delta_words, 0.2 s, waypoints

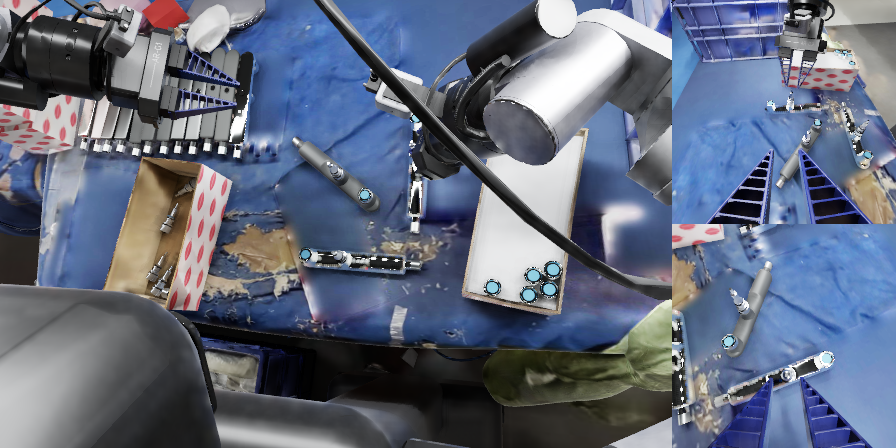R -67 611 256, -57 79 24, 40 1 92, 29. L -293 495 303, 87 47 -10, -11 -1 -99, 27. Camera 707, -28 93 22, 96 29 0

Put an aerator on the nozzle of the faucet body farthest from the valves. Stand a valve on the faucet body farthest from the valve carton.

R right 11 up 41 near 4 tipaway 1 open 1 L right 0 tipaway 0
